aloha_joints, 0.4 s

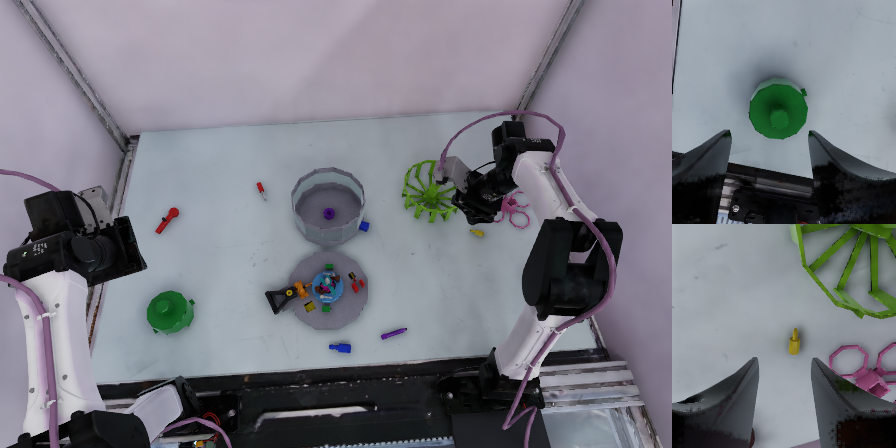R joints -7 107 87 -62 -20 -74, 375 -329 108, 18 32 -93, 92 -38 5, 35. L joints 19 69 70 -61 2 4, 248 390 212, 49 12 -86, 25 -97 1, 55. Camera -91 5 923, 49 -2 -87, -7 -100 -1
[0.330, 1.202, 1.224, -1.068, 0.035, 0.074, 0.65, -0.117, 1.861, 1.510, -1.075, -0.355, -1.295, 0.41]

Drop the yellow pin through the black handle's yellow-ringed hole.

[0.330, 1.202, 1.224, -1.068, 0.035, 0.074, 0.66, -0.181, 1.954, 1.477, -1.004, -0.379, -1.330, 0.41]
